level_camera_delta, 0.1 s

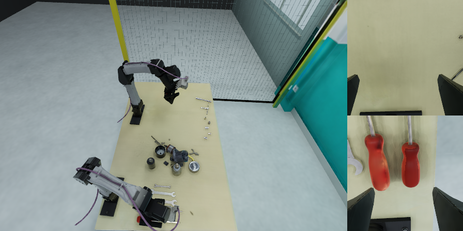R -116 951 146, 15 99 -6, -12 -4 -99, 64. L -1 791 803, 49 87 -7, -13 -1 -99, 87. Camera 1057, 0 77 63, 100 -1 0

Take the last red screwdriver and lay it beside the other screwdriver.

R528447536497499462523 L500500500500500500501
